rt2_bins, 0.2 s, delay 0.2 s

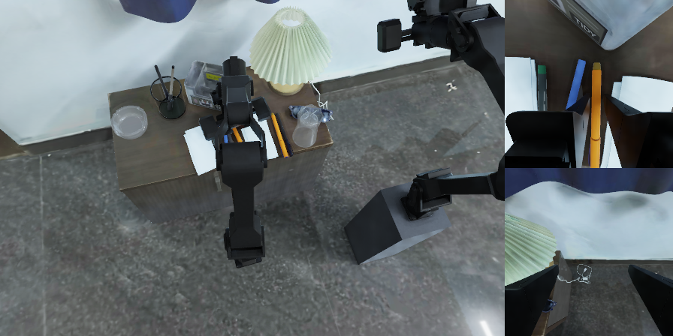R 353 -232 284, 77 -2 -64, 0 -100 2, 86. L 346 174 14, 18 2 -98, 15 -99 0, 17. Camera -165 266 900, 39 -11 -91, -26 -97 1

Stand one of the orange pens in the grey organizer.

0 128 128 128 128 128 128 1 127 127 128 127 128 127 217
